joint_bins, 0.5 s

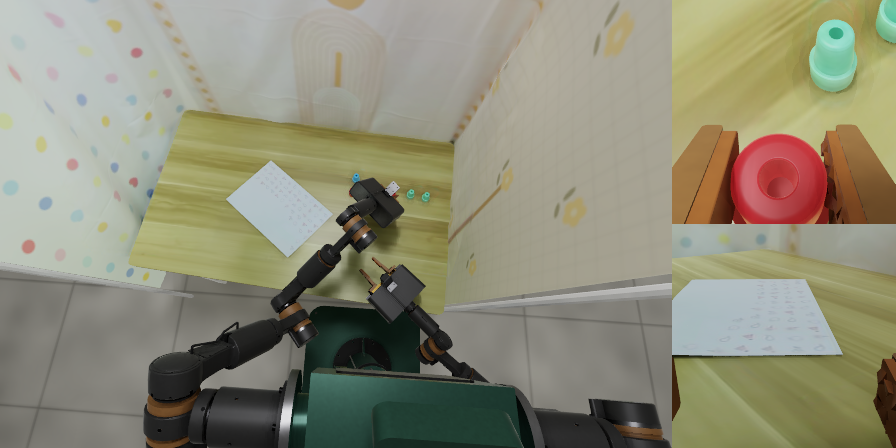R joints 88 -97 36 94 -52 -8 -138, 326 39 99, 67 74 -1, 74 -67 -1, 42. L joints -114 -118 135 -93 8 80 -1, 553 -22 99, 51 -50 -70, -71 -71 -1, 17. Camera 176 123 1042, 28 2 -96, 7 -100 0

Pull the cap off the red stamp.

128 128 128 128 128 128 128 147 124 127 119 175 128 85 126 7
